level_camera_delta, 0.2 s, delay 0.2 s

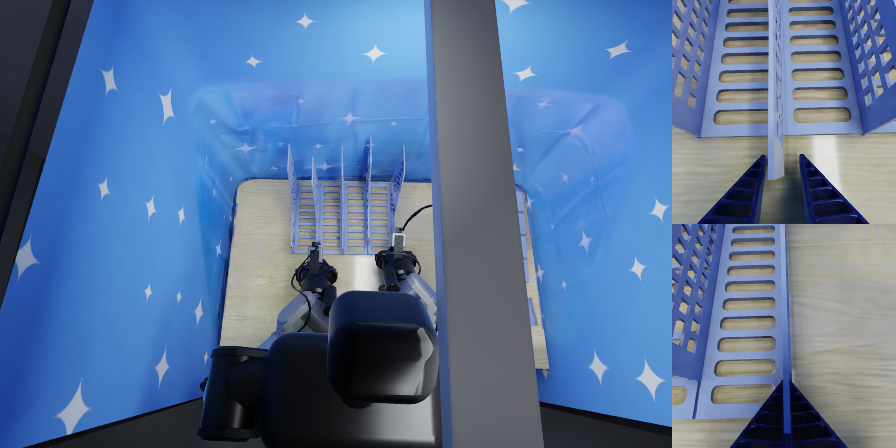R 201 1288 341, 1 71 71, 100 0 -2, 3. L -40 1287 295, 1 71 71, 100 0 -2, 30. Camera 1318, 1 95 31, 100 -1 0

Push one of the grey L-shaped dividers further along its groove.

R500500500500500500497 L500501513500500500501
